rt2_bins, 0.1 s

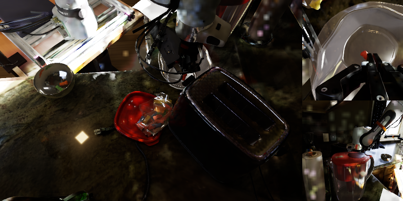R 512 48 42, 1 -2 -100, -88 47 -2, 6. Camera 687 -307 568, -30 34 -89, 75 66 0

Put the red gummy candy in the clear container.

0 128 128 128 128 128 128 254
